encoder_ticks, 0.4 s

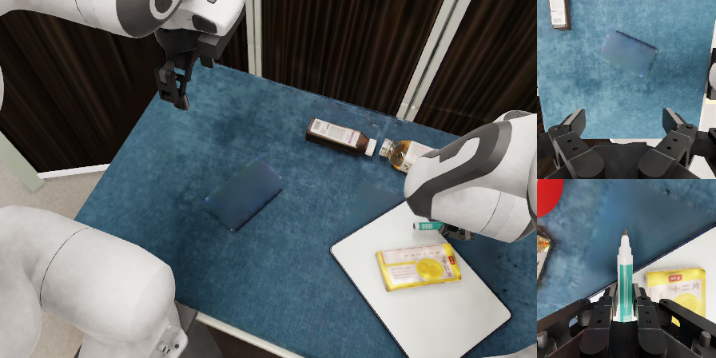R joints 7 6 -5 -158 2 164 23, 388 -238 55, 0 0 -100, -93 -37 0, 16. L joints -1 -42 1 -153 0 113 46, 337 249 330, 4 0 -100, -100 2 -4, 85. Camera -74 -31 874, 46 17 -87, 35 -94 0
2126,2117,1997,252,2075,3914,2311,16,2040,1575,2056,312,2052,3334,2569,85

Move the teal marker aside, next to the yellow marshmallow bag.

2090,2147,1958,287,2101,3908,2342,0,2040,1575,2056,312,2052,3334,2569,85
